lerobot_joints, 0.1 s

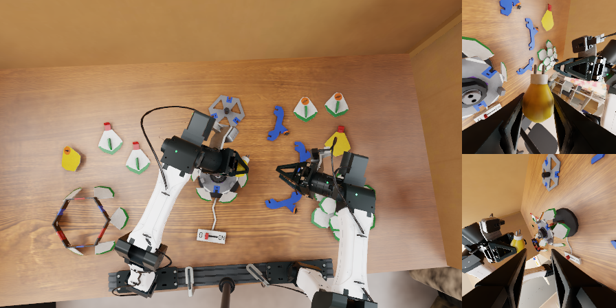R joints -15 89 71 -61 -60 29, 323 -190 226, 35 81 -47, -40 -33 -85, 36. L joints -28 123 126 -83 50 -19, 336 -63 245, -23 -73 -64, -9 -64 76, 40. Camera 271 -28 1115, 12 -2 -99, -4 -100 1
{"right_j1.pos": -15.3, "right_j2.pos": 88.8, "right_j3.pos": 71.3, "right_j4.pos": -60.9, "right_j5.pos": -60.2, "right_j6.pos": 28.8, "right_grip.pos": 37, "left_j1.pos": -27.6, "left_j2.pos": 123.1, "left_j3.pos": 126.5, "left_j4.pos": -83.1, "left_j5.pos": 50.2, "left_j6.pos": -19.2, "left_grip.pos": 41}

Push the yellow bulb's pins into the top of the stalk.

{"right_j1.pos": -15.6, "right_j2.pos": 89.6, "right_j3.pos": 72.6, "right_j4.pos": -60.8, "right_j5.pos": -59.9, "right_j6.pos": 27.1, "right_grip.pos": 38, "left_j1.pos": -23.6, "left_j2.pos": 119.4, "left_j3.pos": 120.1, "left_j4.pos": -83.2, "left_j5.pos": 58.1, "left_j6.pos": -40.1, "left_grip.pos": 0}
